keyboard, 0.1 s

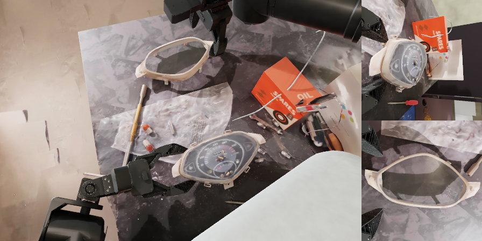R 59 717 444, -13 99 -2, -47 -5 88, 92. L 30 731 100, 93 25 26, 25 7 -97, 66. Camera 783, 0 96 29, 100 0 0

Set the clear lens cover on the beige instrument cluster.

R> a2 f4 x1 L> x13
